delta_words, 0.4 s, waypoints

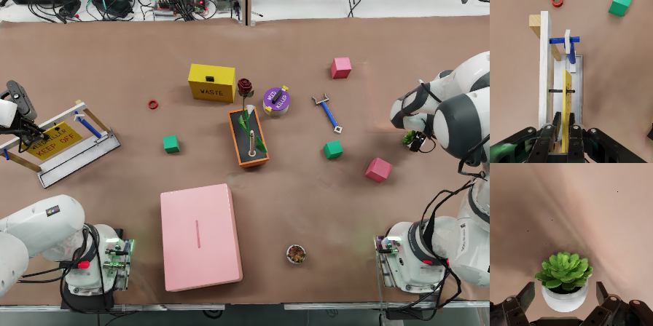R 651 1012 452, 21 97 -12, 53 -1 85, 84. L -639 827 392, 13 98 12, 57 2 -82, 13. Camera 1045, 0 94 34, 100 0 0

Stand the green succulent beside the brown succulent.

R left 6 down 1 away 3 cw 2 tipleft 1 close 62 L right 0
